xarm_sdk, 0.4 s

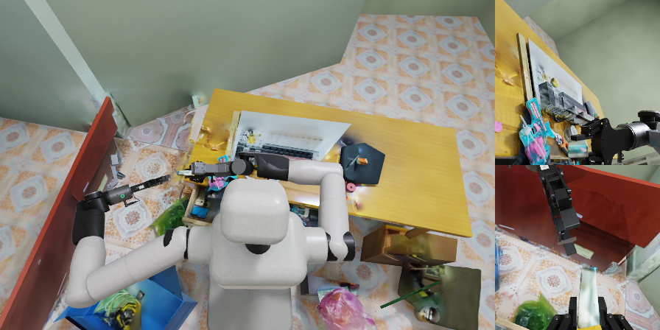R 335 276 783, 10 89 -45, 95 5 31, 21. L 300 359 805, 48 -85 -21, -27 -37 89, 70. Camera -155 39 1829, 45 -1 -89, 1 -100 2
right.set_servo_cartesian([335.1, 276.2, 782.9, 145.5, -56.8, 123.0])
right.set_gripper_position(256)
left.set_servo_cartesian([300.4, 358.6, 804.9, 103.3, -24.1, 23.7])
left.set_gripper_position(848)

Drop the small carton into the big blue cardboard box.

right.set_servo_cartesian([335.0, 276.2, 782.9, 145.5, -56.8, 123.0])
right.set_gripper_position(196)
left.set_servo_cartesian([313.1, 336.2, 798.6, 103.4, -24.1, 23.4])
left.set_gripper_position(673)
